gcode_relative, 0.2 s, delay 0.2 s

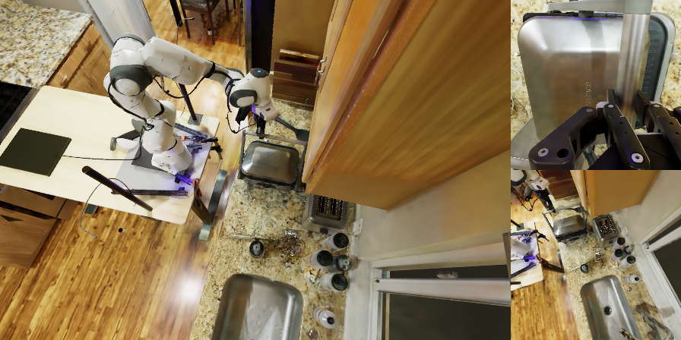R 431 133 293, 10 -20 -98, -2 98 -20, 21. Camera 542 -507 1355, -9 39 -92, 98 22 0

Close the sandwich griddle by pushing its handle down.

G91 G1 X0.4 Y16.8 Z-17.9 A-2.1 B-0.2 C-0.2 S0.0
